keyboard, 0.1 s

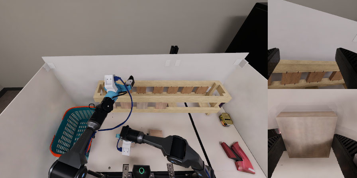R -43 837 280, 3 98 20, -99 0 14, 77. L -73 471 517, 29 10 95, 93 -27 -25, 94. Camera 1009, -1 74 67, 100 2 0

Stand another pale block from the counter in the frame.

R> d5 r8 w3 e3 j2 x40
